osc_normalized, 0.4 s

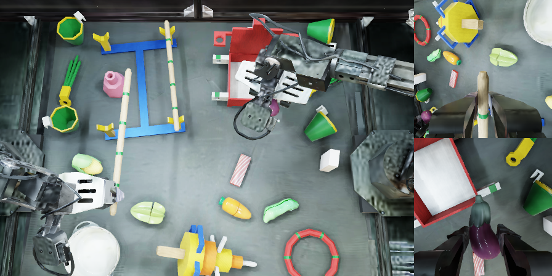R 151 -171 116, -3 -11 -99, -42 -90 12, 33. L -76 147 206, -3 -48 -88, 5 88 -48, 9. Camera -151 -21 908, 26 0 -97, 0 -100 0

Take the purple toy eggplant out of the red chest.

[-0.255, -0.040, -0.119, -0.023, 0.053, -0.441, 1.00, 0.000, 0.000, 0.000, 0.000, 0.000, 0.000, 1.00]
